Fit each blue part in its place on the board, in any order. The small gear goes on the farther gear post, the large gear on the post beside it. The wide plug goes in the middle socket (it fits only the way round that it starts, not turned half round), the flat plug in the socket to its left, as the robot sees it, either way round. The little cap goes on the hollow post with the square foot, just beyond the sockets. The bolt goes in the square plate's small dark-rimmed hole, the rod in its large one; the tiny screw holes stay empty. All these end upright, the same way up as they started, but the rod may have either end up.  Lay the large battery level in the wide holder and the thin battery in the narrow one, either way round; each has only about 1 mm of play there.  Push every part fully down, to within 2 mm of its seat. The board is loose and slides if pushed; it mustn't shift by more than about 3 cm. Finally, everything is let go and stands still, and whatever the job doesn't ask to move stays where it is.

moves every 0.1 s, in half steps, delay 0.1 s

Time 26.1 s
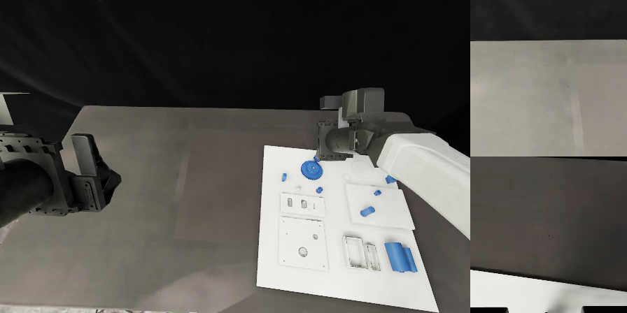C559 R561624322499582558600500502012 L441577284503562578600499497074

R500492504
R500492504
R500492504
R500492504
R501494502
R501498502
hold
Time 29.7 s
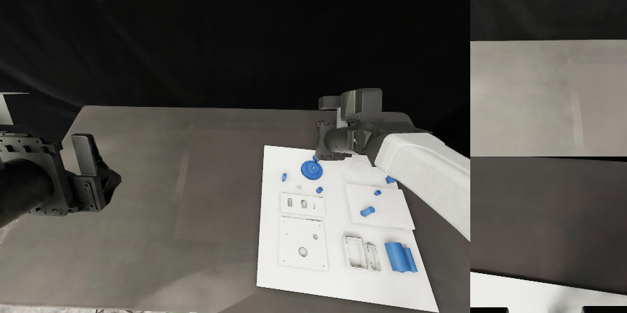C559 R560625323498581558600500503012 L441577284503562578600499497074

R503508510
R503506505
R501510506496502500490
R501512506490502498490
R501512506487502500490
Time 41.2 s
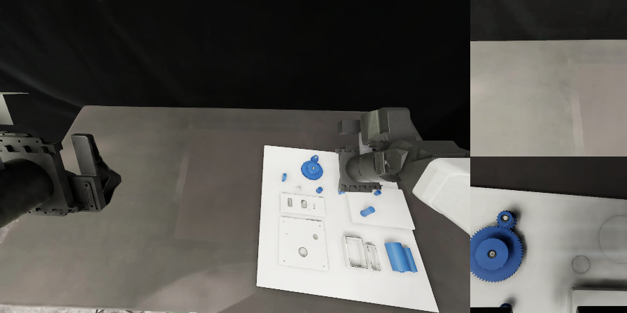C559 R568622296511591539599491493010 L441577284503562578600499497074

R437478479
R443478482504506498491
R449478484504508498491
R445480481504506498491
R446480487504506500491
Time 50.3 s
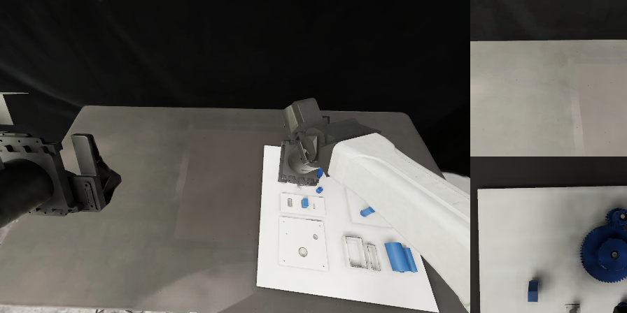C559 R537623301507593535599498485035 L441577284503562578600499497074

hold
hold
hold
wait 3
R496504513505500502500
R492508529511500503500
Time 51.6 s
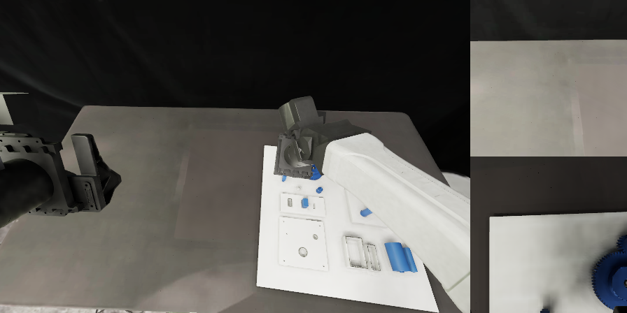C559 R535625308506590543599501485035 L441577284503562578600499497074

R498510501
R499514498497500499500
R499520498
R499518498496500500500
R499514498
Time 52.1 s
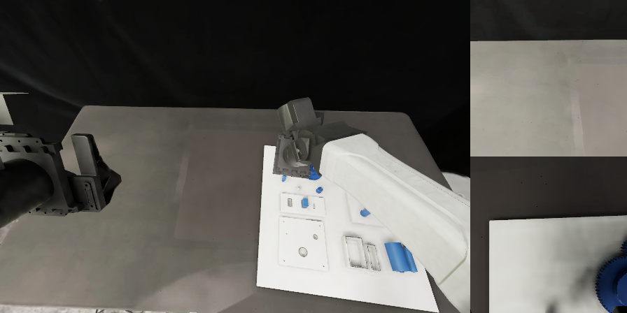C559 R535627309506590543599501485035 L441577284503562578600499497074

R498508496
R499504498
R499504498
R499504498
R499504498
R499504498
R499504498
R499504498
R498504496
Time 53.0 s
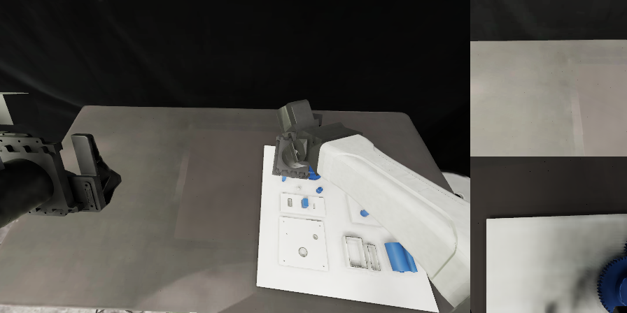C559 R535629309506590542599500485035 L441577284503562578600499497074

R500504496
R500504496
R500504496
R500504496
R500506496
R500504496
R500504496
R502506495
R502504495497500499465
R501504497497500499465
R501502497499500498481
R502500499499500498494
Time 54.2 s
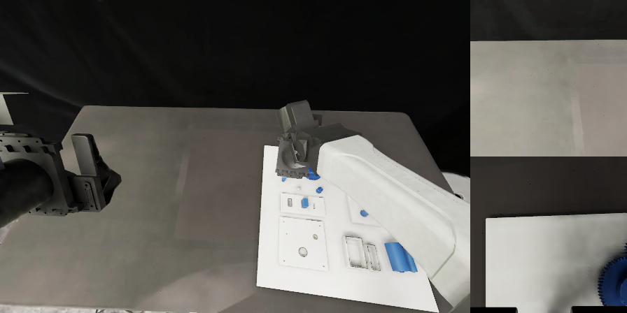C559 R535629309506590542599500485006 L441577284503562578600499497074

R499500498499500498494
R499500498497498499494
hold
hold
hold
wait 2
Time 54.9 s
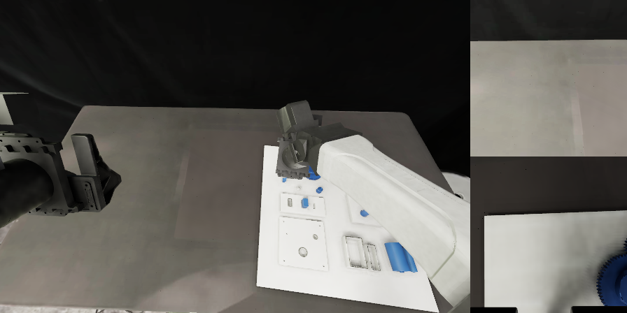C559 R535629308507591541599500485006 L441577284503562578600499497074

hold
hold
hold
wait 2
R500482504505500502494
R498462505508500503494
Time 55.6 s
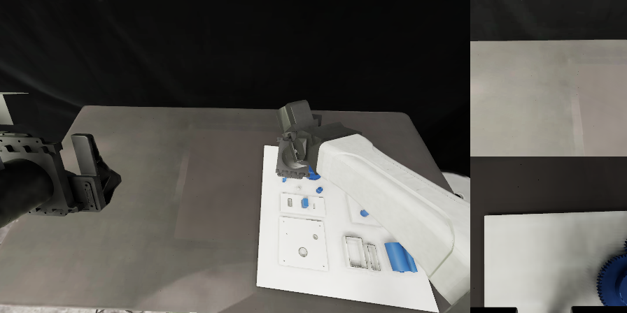C559 R535629308507591541599500485006 L441577284503562578600499497074

R497450504511500503494
R497438504513500504494
R501438475506498499494
R504436446498496492494
R503440433496496488494
R507454435496496488494
R513466443496498488494
R517472451496500488494
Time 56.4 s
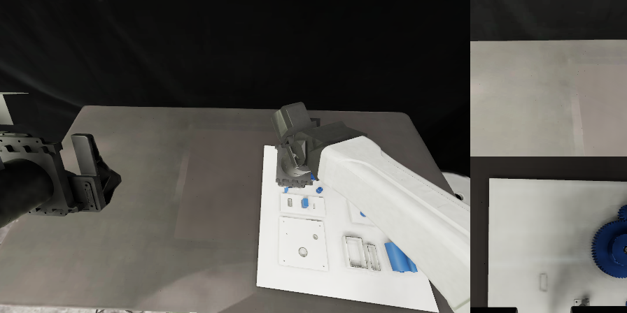C559 R534625298509594533599494489006 L441577284503562578600499497074

R516470460500500491494
R511474474505500493494
R510476481506502495494
R511482483506502495494
R511484486507502496494
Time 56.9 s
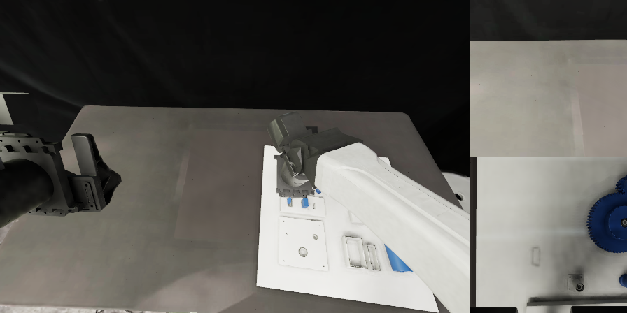C559 R535626292513595528599489491006 L441577284503562578600499497074

R511486486507502496494
R511488486507502496494
R511488486505502497494
R509488486
R509488486
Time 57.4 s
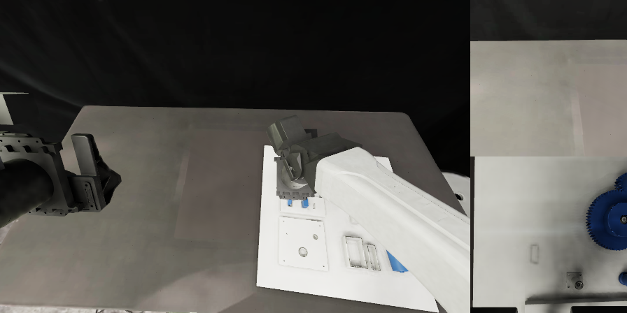C559 R535626291514595529599488491007 L441577284503562578600499497074

R509488486
R509488486
R509488486
R508488489
R504488495
R503486501
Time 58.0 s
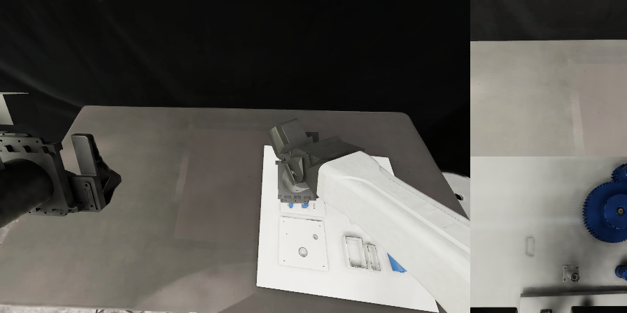C559 R536627289515595528599487491007 L441577284503562578600499497074

R500488504
R500490504
R499494503
hold
hold
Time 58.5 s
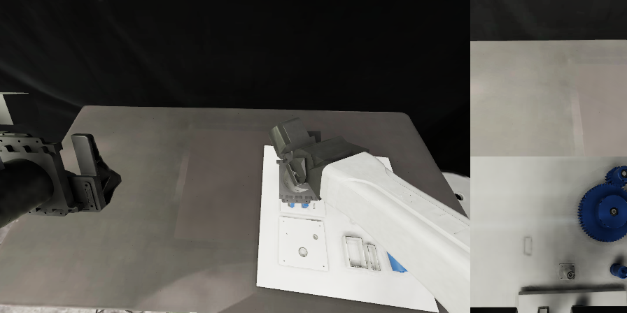C559 R537625289516594530599487490007 L441577284503562578600499497074

hold
R499504503
R499508503499500498494
R501512502
R501516502
R501516502
R502516499
R501516497
R501516497
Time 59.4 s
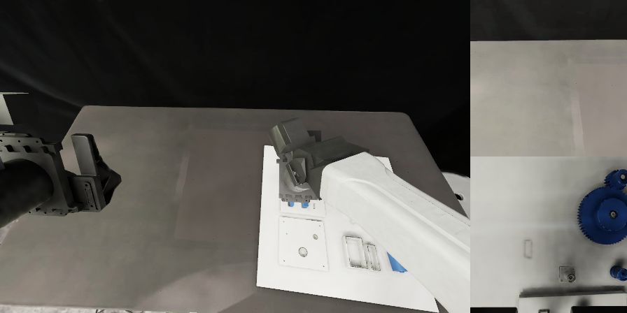C559 R537625290516594531599487490007 L441577284503562578600499497074

R501516497
R501516497
R501514497
R501514497
R501512497
R501510497
R500506500
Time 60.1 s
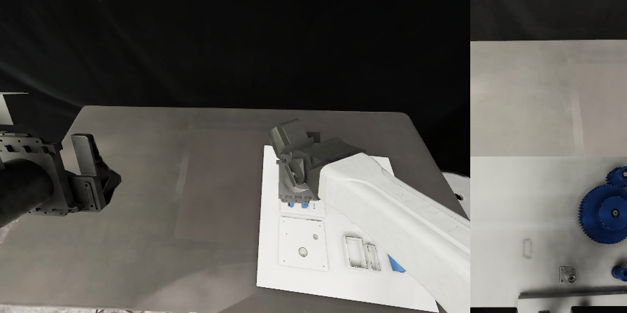C559 R537626289516594530599486490007 L441577284503562578600499497074

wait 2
R496504502
R496504505499500503494
R494504505
R490504507500498504494
R488506508501498506494
R488506511501498506494
R488508508499498507494
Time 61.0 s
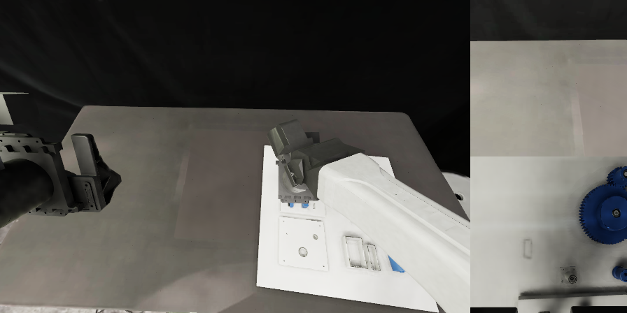C559 R536627290516594531599486490007 L441577284503562578600499497074

R491510505
R495512503502500508494
R497512504506500512494
R502514495507502514494
R499504494510502520494
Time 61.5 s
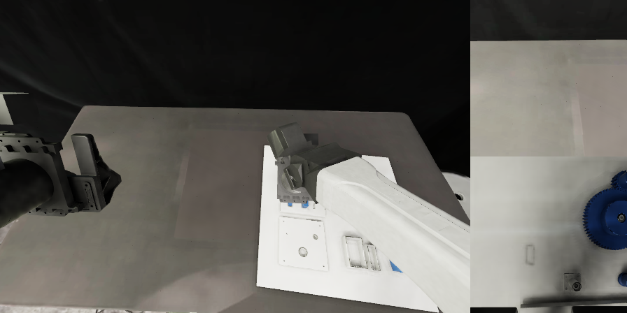C559 R536629291515593534599487490007 L441577284503562578600499497074

R501504493511502521494
R503504489509502522494
R502502490505500518494
R502502490499500512494
R502502490497500508494
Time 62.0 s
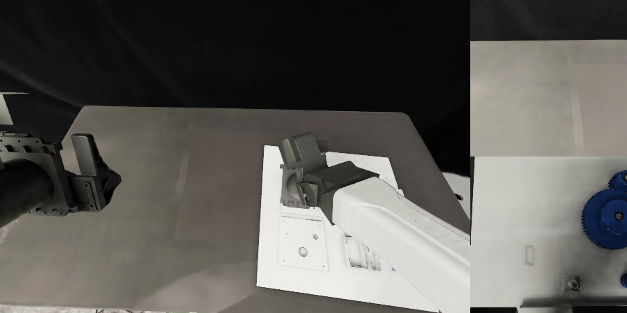C559 R537629291509590542599496488007 L441577284503562578600499497074

R501502493497500508494
R503502492497500508494
R502502490496500509494
R501502493497500506494
R501502493
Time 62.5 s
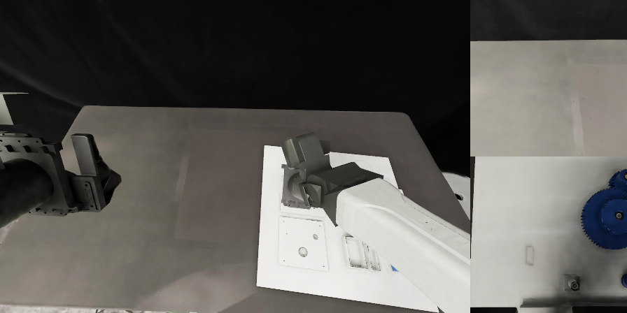C559 R537630291506590542599498488007 L441577284503562578600499497074

R501502493
R501502493
R501502493
R499502494
R499502494
R500502496
R500502496
hold
R499498498500500500526
R500496500500500500526
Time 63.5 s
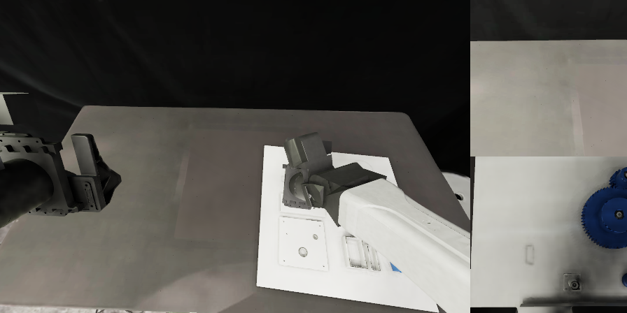C559 R537630290505591542599500488008 L441577284503562578600499497074

R498474505507500501522
R491450518516500505500
R487436523522498507500
R489424531526500507500
R496420536525498505500
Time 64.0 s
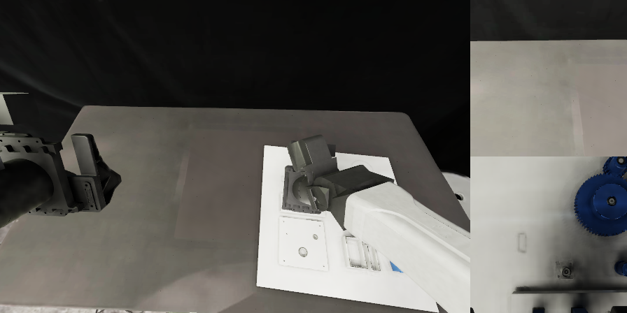C559 R538628287505591540599500488033 L441577284503562578600499497074

R507426535522498504500
R535440533512492501500
R564446537503486496500
R564446546504486495500
R555450559510482497500
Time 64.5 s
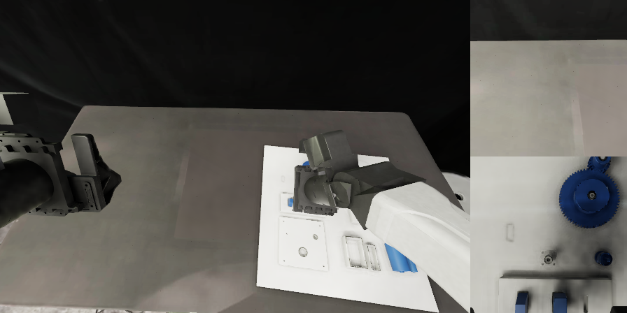C559 R544624285502594535600501490033 L441577284503562578600499497074

R547464557510480497500
R549478547504480495500
R546478546506484495500
R533472550509486495500
R525474552513488495500
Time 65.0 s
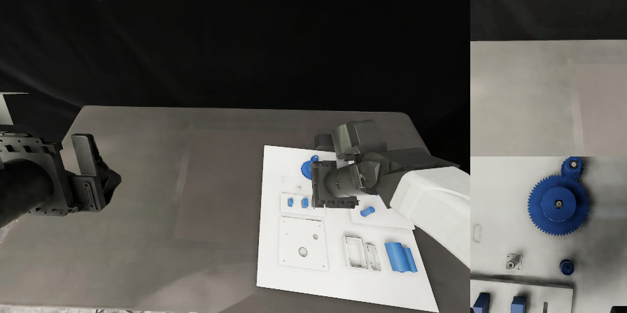C559 R554624286499596529600502499033 L441577284503562578600499497074

R520478552516490496500
R521482550516494496500
R521484550515496494500
R522488547513496495500
R522490547513496495500
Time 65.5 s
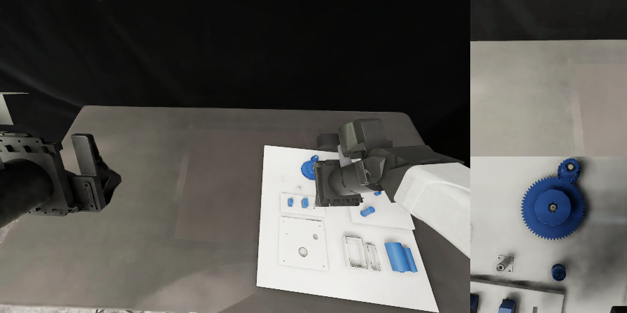C559 R556625287497596528600502503033 L441577284503562578600499497074

R522486547515496494500
R519482544515498494500
R514480545515498494500
R513480543515498494500
R513480543515500494500
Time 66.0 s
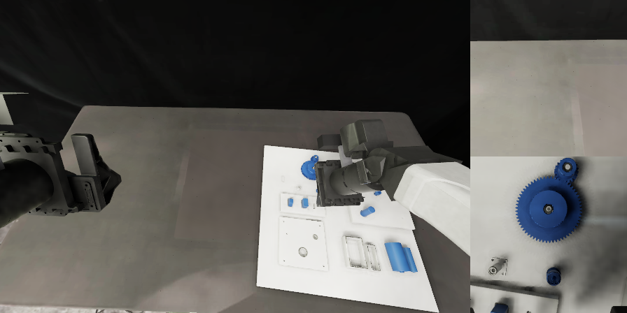C559 R557627287496596527600502505033 L441577284503562578600499497074

R512480541515500494500
R512480541513500495500
R513480534511500494500
R510482528509500495500
R507486519507500496500
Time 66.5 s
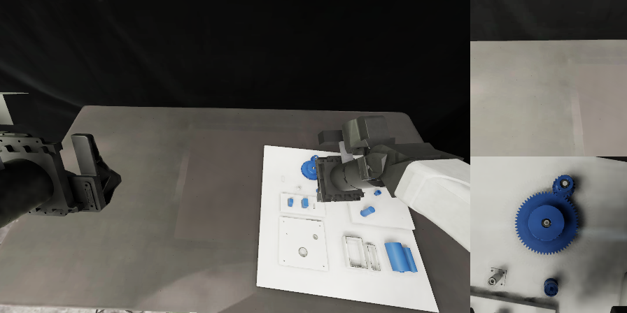C559 R558625291497595531600502506033 L441577284503562578600499497074

R505494509
R504498503
hold
hold
hold
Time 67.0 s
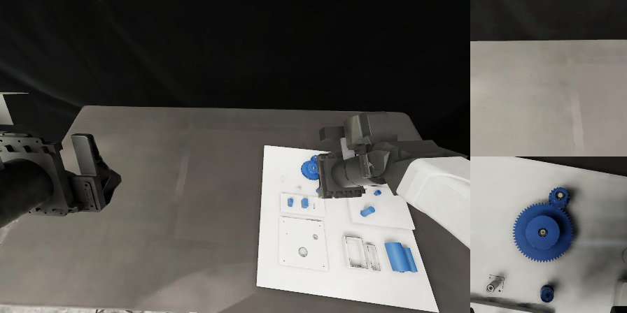C559 R559624292498594533600500506033 L441577284503562578600499497074

hold
R498502514505500502500
R498506530510500502500
R496510536512500501500
R498514530510500502500
R498512519507500501500
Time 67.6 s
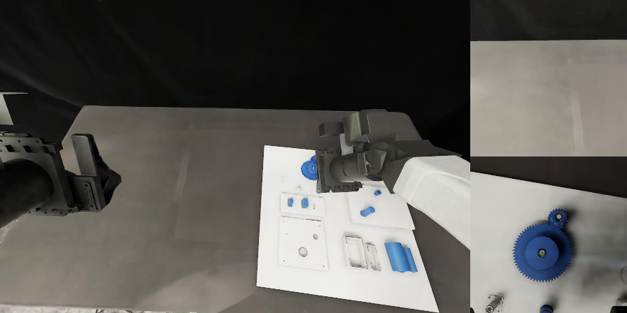C559 R559625298498592540600500506033 L441577284503562578600499497074

R498516505500500500500
R500524496
R499524494494500501500
R498524492494500501500
R500524491494500501500
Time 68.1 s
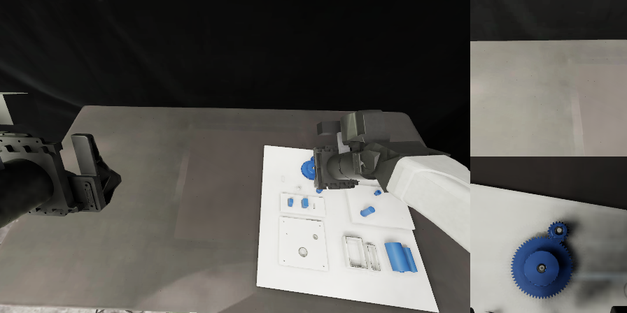C559 R559627301498591542600500506033 L441577284503562578600499497074

R498522492494500501500
R500520491494500501500
R500518491494500501500
R500516491
R498514492
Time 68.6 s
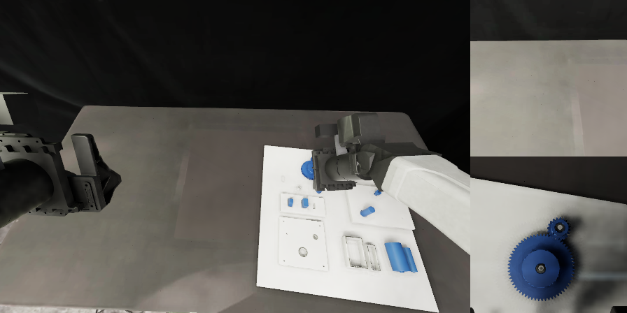C559 R559630300498592540600500506033 L441577284503562578600499497074

R498510492
R498510492
R498510492
R498510492
R498510492
R498510492
R498510492
R498508492
R498508492
R498508492
R500508491
R501506493
R500502496
hold
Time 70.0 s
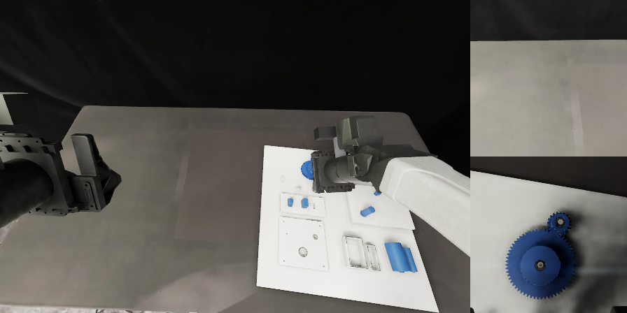C559 R559631300498592538600500506033 L441577284503562578600499497074

hold
R500500500498500501467
R500500500500500500467
R500498500500500500483
R500498500500500500490
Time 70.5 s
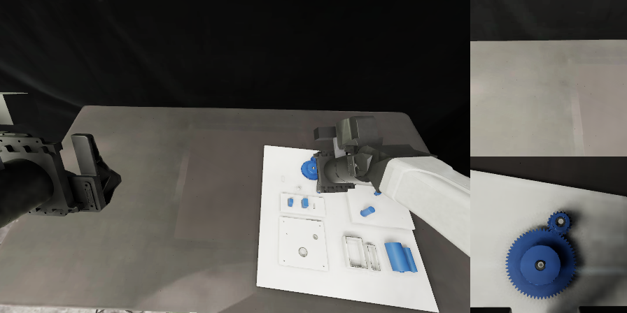C559 R559631299498592538600500506010 L441577284503562578600499497074

R500498500500500500490
R500498500500500500490
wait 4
R500480504504500500490
R499460507511500499490
R500446509514500502490
R500432513519500502490
R484430513521496501490
R466436509521492501490
R447454503519488502490
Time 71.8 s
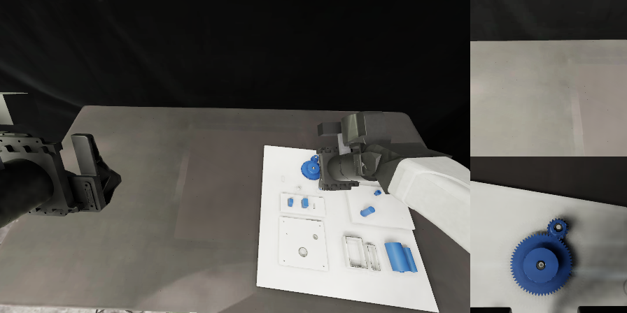C559 R559626300498591542600500506010 L441577284503562578600499497074

R436468499516484501490
R435478493512484501490
R447480494510486502490
R460476496510490502490
R469478500512492501490
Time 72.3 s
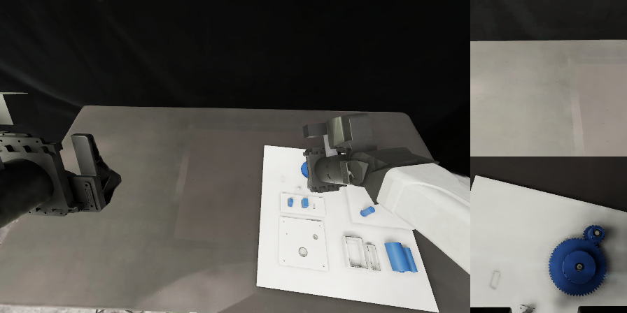C559 R550625300494589546599500514010 L441577284503562578600499497074

R474482502512494501490
R476488501510494502490
R477490499510494502490
R477492499509494500490
R476494497507494501490
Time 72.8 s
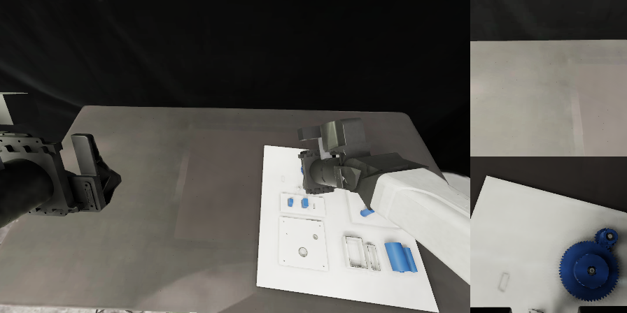C559 R548627300492588548599500516010 L441577284503562578600499497074

R479486499507496501490
R483484502507496501490
R483482502507496501490
R483482502507496501490
R483482502507496501490
R483482502507496501490
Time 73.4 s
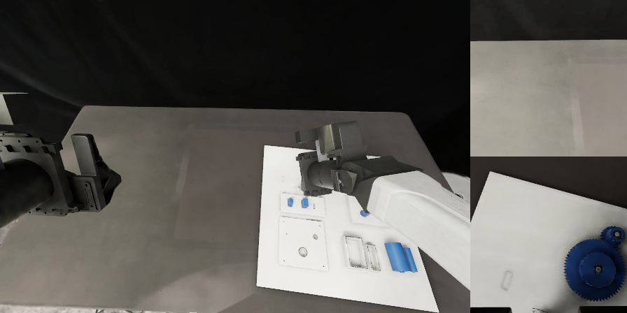C559 R547628299492588548599500517010 L441577284503562578600499497074

R485482501507496501490
R486482503506496503490
R487484505505496504490
R489488506
R501496502
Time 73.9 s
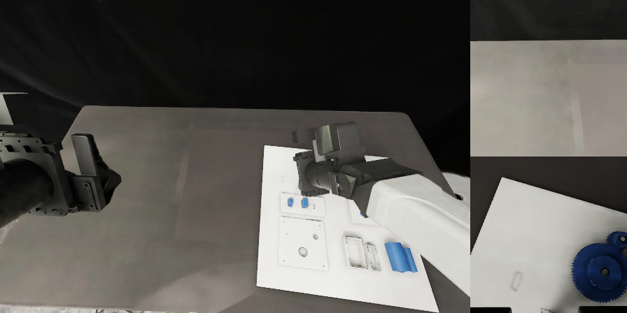C559 R544626299491586550598500519010 L441577284503562578600499497074

R506500503
R508500503
R508498503
R506498503
R504498503
R504498503
R503498505
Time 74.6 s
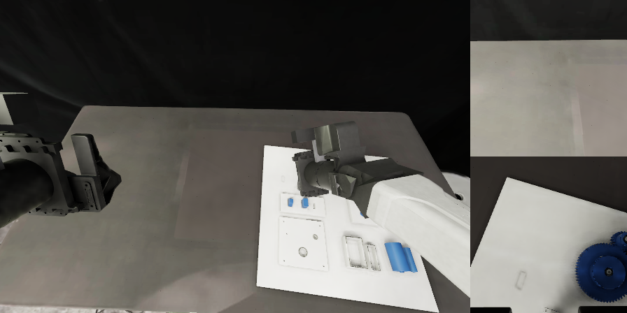C559 R544626299490586550598500520010 L441577284503562578600499497074

R503498505
R503498505
R502500504
hold
R503502501
R503502501
R504508500
R505514497496502497490
R505520497495502496490
R505524497494502497490
R505524497494502497490
R505522497496502497490
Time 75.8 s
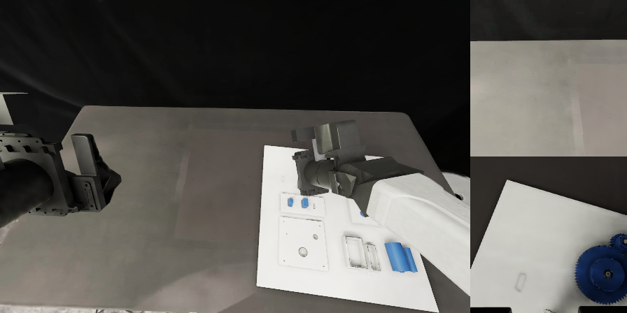C559 R544626300490586550598500519010 L441577284503562578600499497074

R505518497
R505516497
R505516497
R505516497
R504516495
R503516494
R503512494
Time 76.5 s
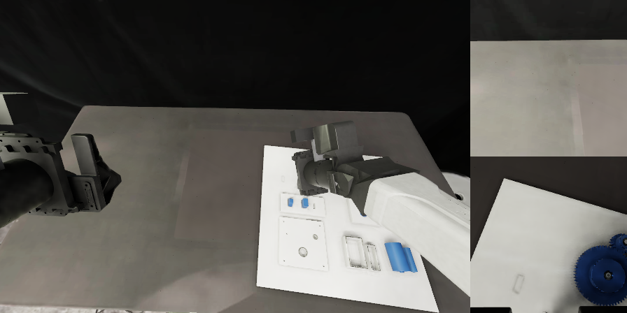C559 R544627300491586550598500519010 L441577284503562578600499497074

R503510492
R501508493
R501508493
R501508493
R502506495
R501506493
R501506493
R501506493
R502506495
R502506495
R502506495
R502506495
R502506495
R501506497
R500506500
R500506504500500500490
R501506506
R500506509502500499490
R499506512
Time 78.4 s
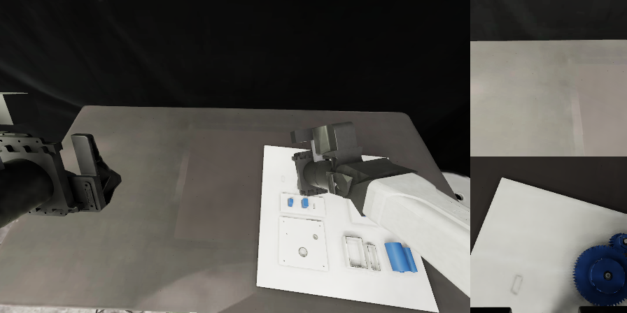C559 R544627300491586550598499519010 L441577284503562578600499497074

R500508509
R499504507
R501502506496502497490
R501504506490502498490
R501504506485502497490
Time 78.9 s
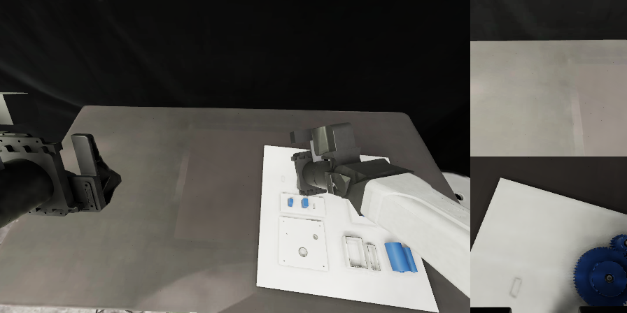C559 R544628301491586550598499518010 L441577284503562578600499497074

R502502508483500498490
R502502508483500498490
R501502506483500498490
R501502506488500499490
R501500506
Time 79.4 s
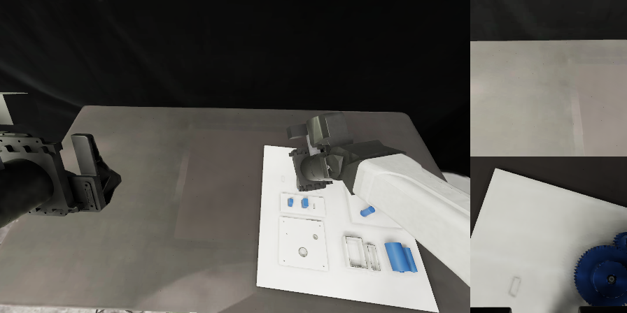C559 R544628301493591540598499518010 L441577284503562578600499497074

R501502506
R501502506
R501502506
R503500505
R503502505
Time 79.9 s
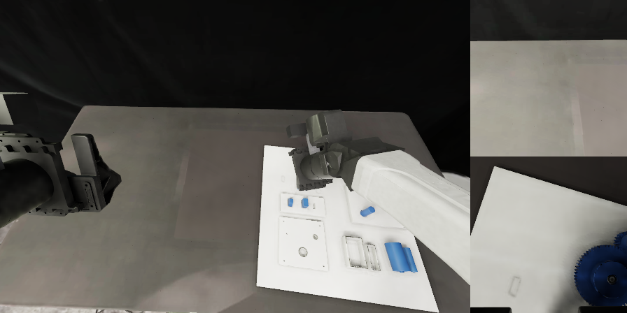C559 R544628301493592538598500518010 L441577284503562578600499497074

R503502505
hold
hold
hold
hold
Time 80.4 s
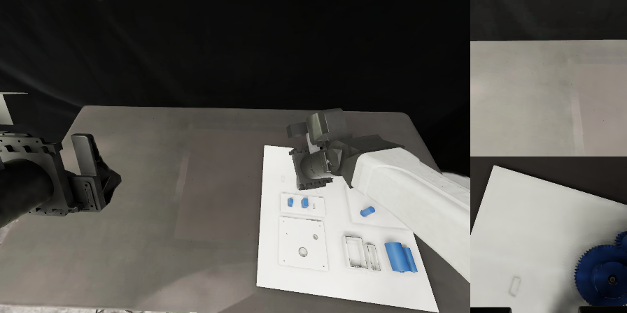C559 R544628301493592537598501518010 L441577284503562578600499497074

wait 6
R501500502500500500527
R500496500500500500527
R499476503505500502523
R492438515518498504500
R489408522527498504500
R488388524532498506500
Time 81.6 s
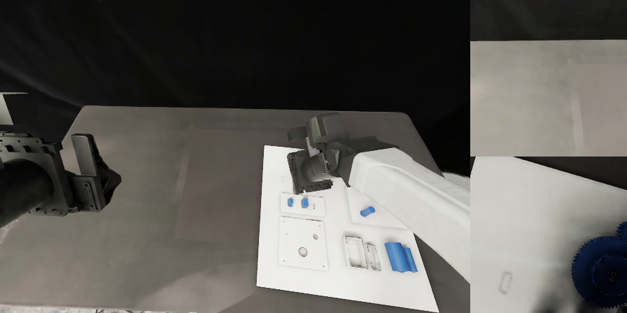C559 R546631299494594533599501517037 L441577284503562578600499497074

R494382519534500505500
R501386511532502506500
R526412489521508505500
R548436466511514503500
R546452463505516502500
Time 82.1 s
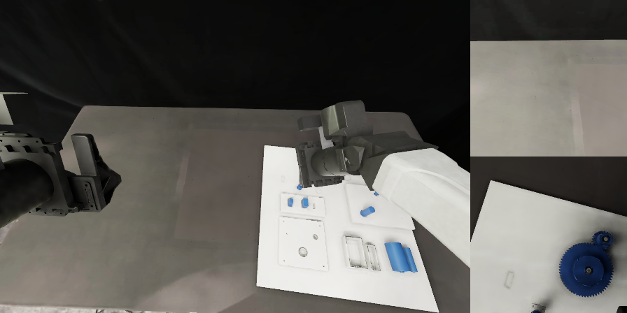C559 R549621300494591542599500514037 L441577284503562578600499497074

R544456459505516502500
R546454458508518503500
R551452455508518503500
R558452456507520501500
R556454455507520501500
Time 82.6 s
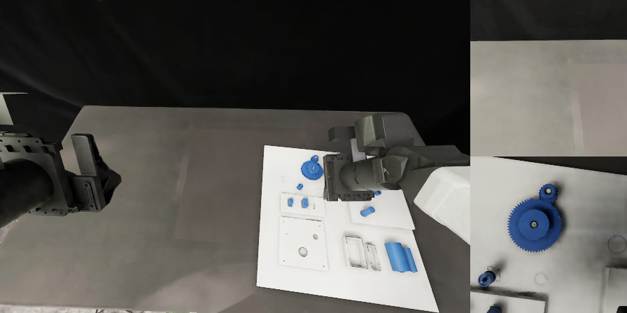C559 R562621289500594535600500501037 L441577284503562578600499497074

R553458454505518502500
R549460459507518501500
R542460467509514500500
R533462472509512500500
R526462477511508499500
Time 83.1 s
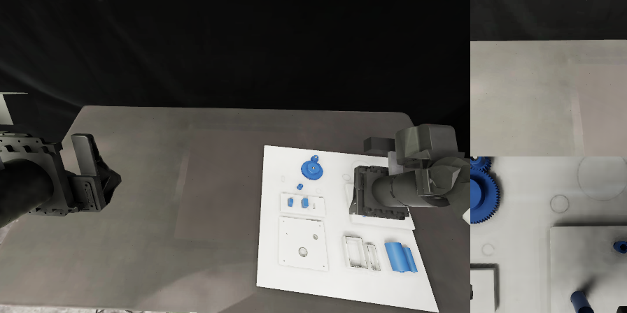C559 R574620279504596529599500486037 L441577284503562578600499497074

R519464484511506499500
R512468489512504498500
R510470493512502498500
R508472494514500497500
R507470496514500497500
